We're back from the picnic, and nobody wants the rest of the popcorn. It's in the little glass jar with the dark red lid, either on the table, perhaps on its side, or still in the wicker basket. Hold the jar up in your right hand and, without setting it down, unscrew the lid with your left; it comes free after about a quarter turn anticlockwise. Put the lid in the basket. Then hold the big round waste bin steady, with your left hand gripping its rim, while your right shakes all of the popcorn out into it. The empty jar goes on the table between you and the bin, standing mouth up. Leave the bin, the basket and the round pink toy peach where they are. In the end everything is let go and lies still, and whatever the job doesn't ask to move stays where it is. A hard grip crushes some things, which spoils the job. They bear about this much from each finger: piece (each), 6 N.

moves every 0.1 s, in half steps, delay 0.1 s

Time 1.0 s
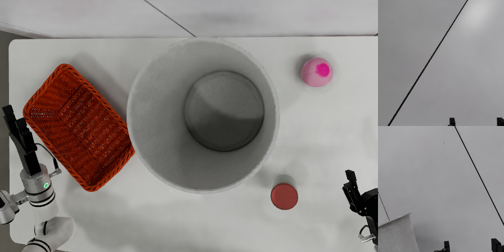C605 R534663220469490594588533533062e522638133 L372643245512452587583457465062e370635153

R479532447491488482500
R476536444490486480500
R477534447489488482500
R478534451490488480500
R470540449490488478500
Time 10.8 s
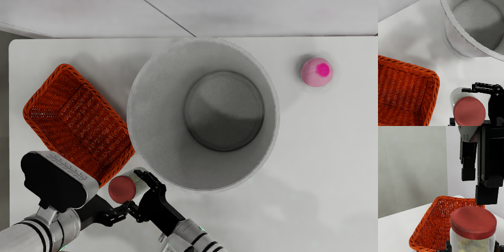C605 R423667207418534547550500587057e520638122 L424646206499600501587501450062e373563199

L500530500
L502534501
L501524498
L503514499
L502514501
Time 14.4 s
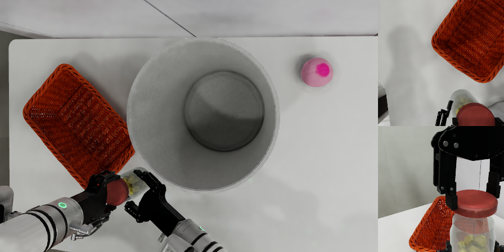C605 R423667207418534547550500587057e520638122 L421649208500600500517500599055e371560197

Re521496515 L436498537500506500490
Re526496519 L434498536500504500490
R503500503 L457498524
L457510522500504500490
L449520528500512500490
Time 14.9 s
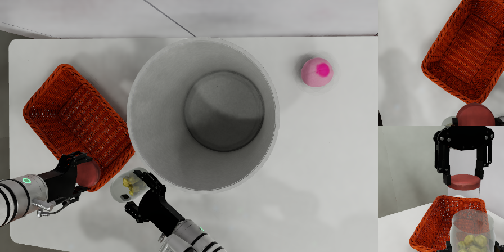C605 R423667207418534546550500587057e523637124 L407649216500600500525500597055e360561194

L436524537500512500490
Re522496517 L457516522500506500490
R502486501e524494516 L462528520500506500490
R503474503504498501490 L461542523500516500490
R501468503 L450552526499516502490
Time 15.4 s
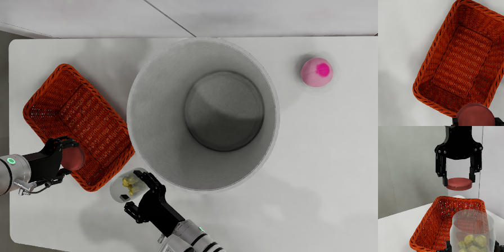C605 R423664207418533546549500587057e525636126 L394655224499600500536500593055e354565191

R501480503501500503490 L471536514498510499490
R501466503502500507490 L471538512498510499490
R503448503501498509490 L467550519501518498490
R505434506503498509490 L458560520500518500490
R502458501503498505490 L473540512498510499490
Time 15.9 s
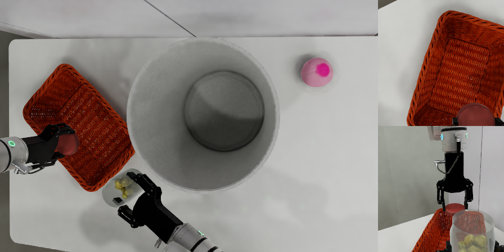C605 R424655208416529547549500587057e527636127 L386665228500600500548500588055e351571191

R502460501503498505490 L480544510498512499490
R503446503504498508490 L477558514500520500490
R503432503503498509490 L469570511500520500490
R502458501500498506490 L481546507500512500490
R501458503503498505490 L491550501498514499490
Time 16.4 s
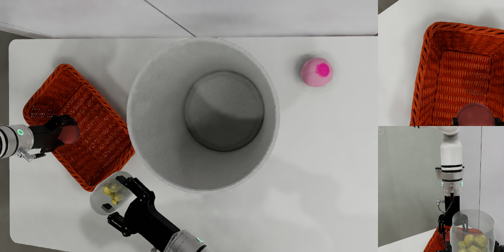C605 R425641209414522546547500588057e530635130 L379679232499600500561500579055e351580191

R505446504504498508490 L497564503498522499490
R505432506505498510490 L494578498498522499490
R501460503 L499552497500514500490
R512460510503498503490 L499548496500512500490
R523448520505498504490 L503558499500518500490
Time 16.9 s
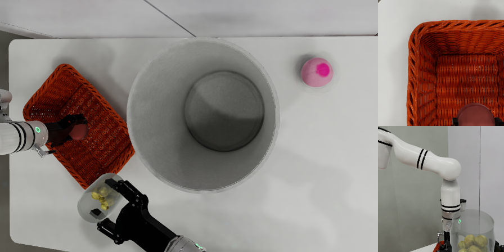C605 R427630210413517546546499589057e532634133 L377691233499600500573500569055e354587191

R519450519507500504490 L502556494498514499490
R524466522506500500490e521486526 L506548495498506499490
R537470535507500498490 L503548497
R544482541508500494490 L504540495
R544492541506502494490 L504532495
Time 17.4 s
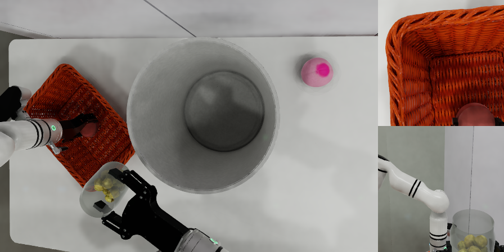C605 R435620218413513547547493588057e538631140 L377703233499600500578501563055e358595191

R543498543504502493490 L501518496500500500514
R541500542504502493490 L501508496500500500509
R540500540504502493490e512488514 L501504498500500500506
R539500537504502493490e508490513
R535500534504502495490 L501480498
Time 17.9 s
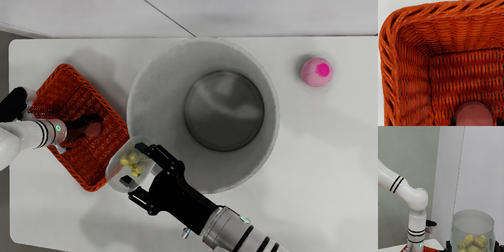C605 R446620228415516550547483587057e544626145 L378706233499600500578500563061e359596191

R533500534504502495490 L499458497
R528500530503502497490 L497436503
R524500524503502497490 L499426504
R521500521 L501430504
R519500521501502498490 L508432500504504501484
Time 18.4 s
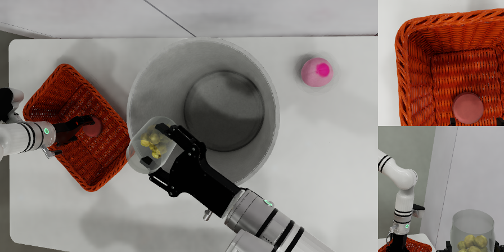C605 R454620235416518552548477585057e545624147 L378693232500600500578501563061e354589191

R519500521501502496490 L520430496506508502484
R519498521501502496490 L520432496506508502489
R519498521503502499490 L525436493507510504500
R515500517503502499490 L537438490507512504500
R515500517501502498490 L540442492510512503500
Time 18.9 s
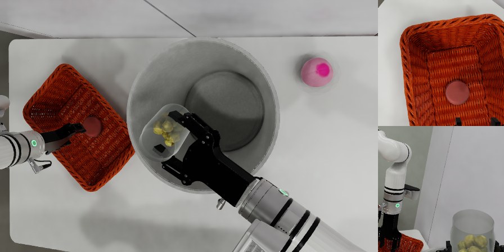C605 R459620240417519553548473584057e546622149 L384677230498600504582500558046e352578191

R514498517 L540442494510512503500
R515498517501502498490 L542444492509514505500
R514498517 L545444495509514505500
R514498517501502498490 L545444495509516505500
R512498514 L547442498509514505500
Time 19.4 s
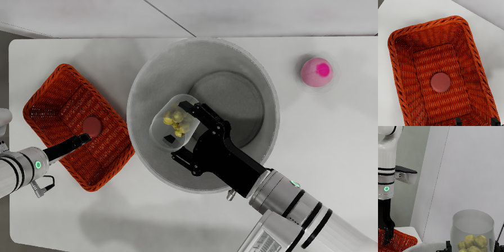C605 R463620244418520554548471583057e547621151 L397662227495599512588498547046e356568193

R512498514501500498490 L547446498510514503500
R512498514501502498490 L546446500510514503500
R510498514 L546444502509514505500
R508498513501502498490 L547444502509514505500
R509498511 L550446501510514503500
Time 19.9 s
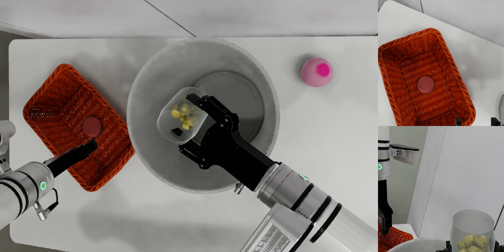C605 R465620246419521555548469582057e547621152 L408648228494598521593498536046e364560195

R509498511 L551446504509514505500
R509500511500502500490 L551446505509514505500
R507498511 L548450507508514502500
R506498508 L539456508506512502500
R504498508500500500490 L532464506505510504500
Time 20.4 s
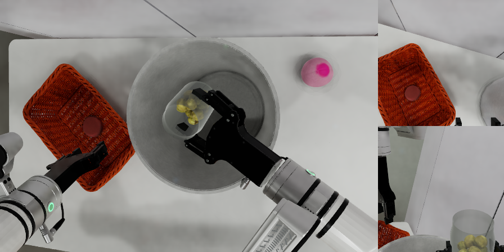C605 R467621248419521555548468582057e547620153 L420635230494596529597499525046e373554196

R502498507 L528470505505508504500
R502498507 L522478503504506501500
R503498505 L516482503502506501500
R505498506 L514486502
R504498508500502500490 L514488502502504501500
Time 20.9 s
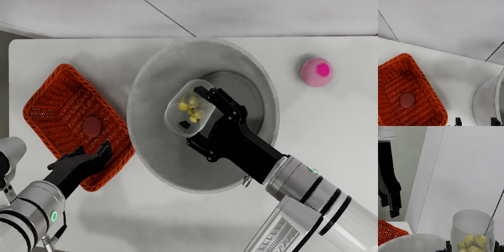C605 R468621248419521555547467582057e547620153 L424630231494595532598500521046e378551196

R502498507 L513490500
R502498507 L510488501501504503500
R504498508 L512488502
R504498508 L510490501502502501500
R503496505 L506496500
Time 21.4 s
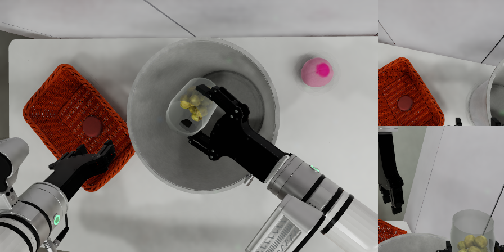C605 R468621249419521555547466581057e547620153 L427627232493594533598500518046e381550196

R501496503
R501498504
hold
hold
hold
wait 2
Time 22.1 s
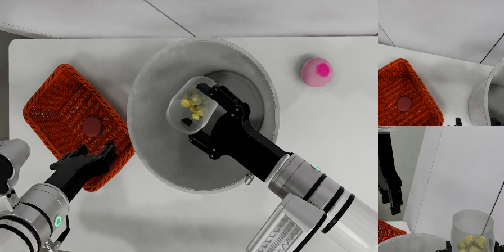C605 R469620249420521556548467581057e547620154 L428627232494594534598500518046e382550196

hold
hold
R500500500508500496490 L515514507500500500489
R500502500513498492490 L529528513500500500489
R501504498520496490490 L536540518500502500493
R501502498522496490490 L533540517
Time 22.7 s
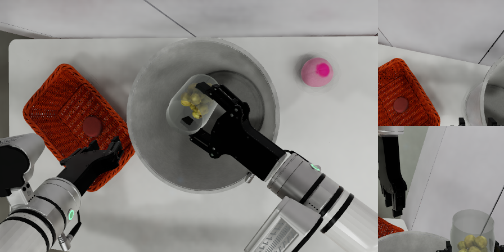C605 R469620250420520556544456578057e547621153 L432631234493594534598500518035e385552197

R501504498516496495490 L527536515
R501502498509498497490 L516522509
R501502498509498497490 L506520506
R501500498514498494490 L501522509
R501502498512498495490 L500524508
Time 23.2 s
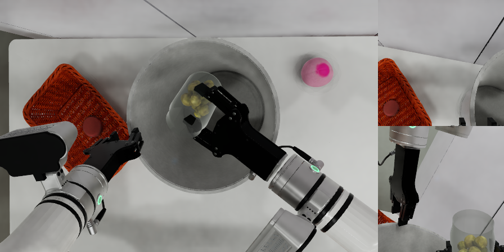C605 R469621249419517557540444573057e545623152 L436638237494594534599500517035e390556198

R501502498510498495490 L500520508
R501500498509498497490 L500516506
R503500499509498497490 L498514506
R503502499509498497490 L498516506
R501502498509498497490 L496516507
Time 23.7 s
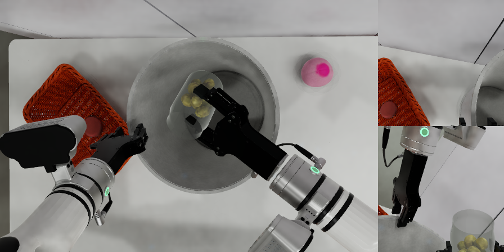C605 R469621249419515557536437568057e543624152 L436641238494594534599500517035e390558199

R501502498505500497490 L497512503
L497506503500498500475
L499504502500500500475
L499502502498500499484
L497502501498500499495
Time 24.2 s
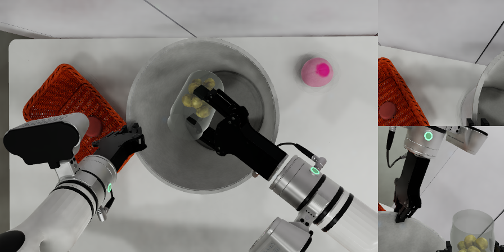C605 R469622249419515557535434567057e543625151 L436643238494594534599501517015e390559199

L498502499500498500495
L500502500500500500495
L500502500500500500505
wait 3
R500500500529494480490
R500500500559490460490
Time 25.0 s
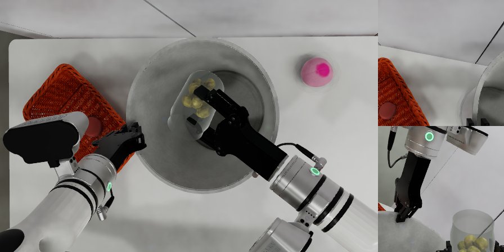C605 R469621249419514557532430563057e542625151 L436643239494594534598500517015e390559199

R496502499571486449490
R496500499578486445490
R496498499577486447490
R497500497572486449490
R499502497565488453490
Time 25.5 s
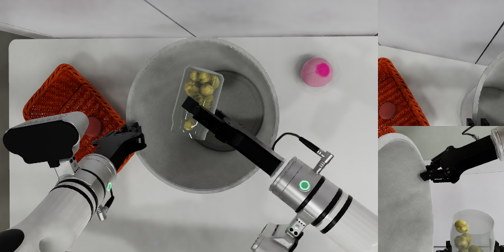C605 R469621249419514557484401502057e539627151 L436643239494594534598500517015e390559199

R498500499559488458490
R496500499557488459490e482510505
R498502499556490461490e480512502
R494502498554490462490
R497500497554490462490
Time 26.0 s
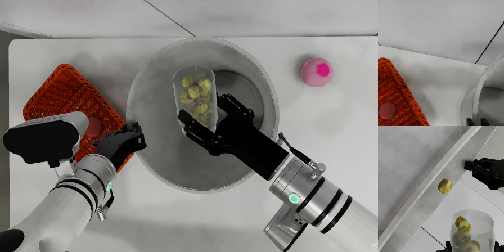C605 R469621249419514557449434444057e536629152 L436643239494594534598500517015e390559199

R499500497551490466490
R498502499543492470490
R500478500524496484490
R498452499506498495490
R496486499
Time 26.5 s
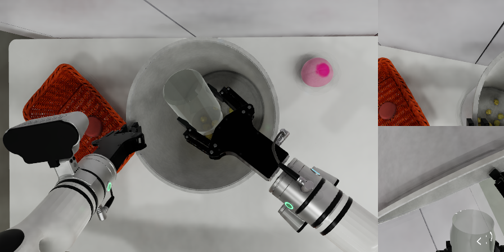C605 R469617249419513557442465426057e536630152 L436643239494594534598500517015e390559199

R498538499
R501516498
R499464497
R498476499
R498516499e485510500
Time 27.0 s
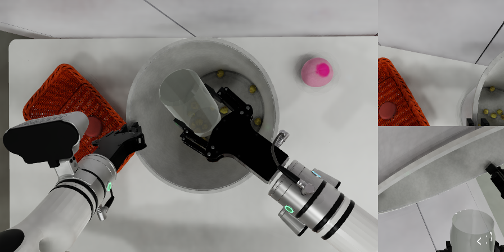C605 R469615249419513557442467425057e536629153 L436643239494594534598500517015e390559199

R498532499e481514494
R498526499
R500520500
R499512497
R497494497
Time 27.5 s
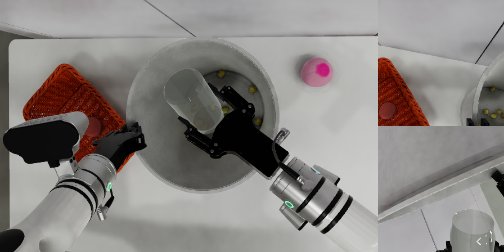C605 R470621250419514557442467426057e534630153 L436643239494594534598500517015e390559199

R497480497
R497482497
R498494499
hold
hold
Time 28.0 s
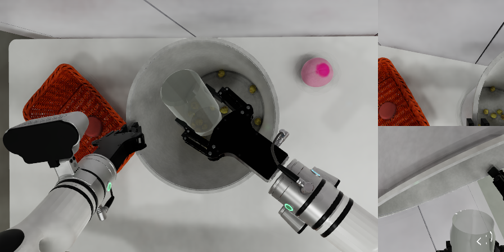C605 R469618249419514557442466426057e535630153 L436643239494594534598500517015e390559199

R500500500473504519490
R500500500449508536490
R498500499431512547490
R498502499417514556490
R498500499417514558490 L500502500500500500526
R500500500417514558490 L500502500500500500526
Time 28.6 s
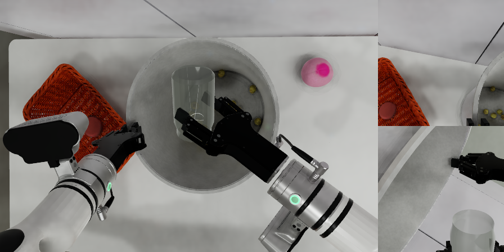C605 R469618249419514557467408477057e536629153 L435643239494594534598500517022e390559199

R500500500417514558490 L500500500500500500518
R500500500416514560490e497500503
R500500500422514555490e495502503
R498502499425512552490
R493502475452504531490 L502476492
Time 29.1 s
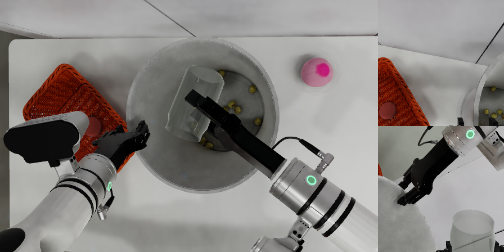C605 R469618249419514557516412545057e537629153 L435643239493594534598500518040e390559199

R490502453479498514490 L503456484
R485506434482496509490 L495442484
R484510430480496510490 L482442484
R484508426480496510490 L479440485
R493506456487498507490 L488462492
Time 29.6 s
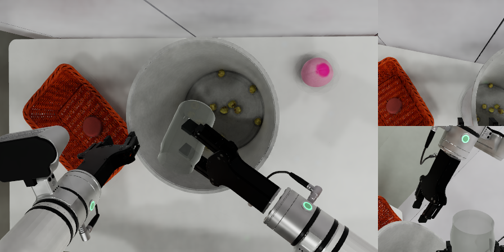C605 R466619234416515552529430566057e538630144 L434631234494594533598501517040e387553197

R491506455487498507490 L481470494
R488506439482496511490 L469468490
R484506426479494512490 L463462492
R491506455486498506490 L474476496
R489506455487498507490 L474478496
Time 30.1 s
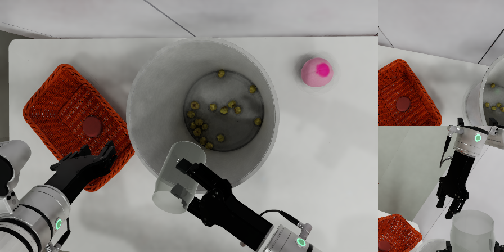C605 R463619222414515549531441575057e538631135 L429625232494594534598500517040e382548195

R486506439482498509490e483508455 L468474490
R484508426477496512490 L461468492
R491504455487498508490 L474478496
R492516460486498506490 L478480497
R484526443479498508490 L475478492
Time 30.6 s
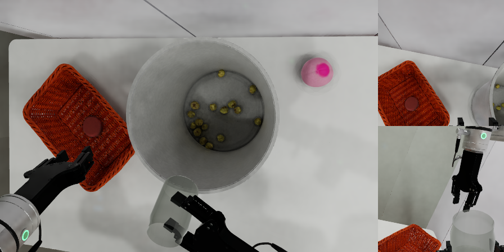C605 R460621209412516545534454582057e535632124 L422619230494594534598500517040e376545193

R482532431476498509490 L471476493
R487546448477500507490 L480484498
R490560463477502505490 L491494501
R491568468477502505490
R494540479484500503490
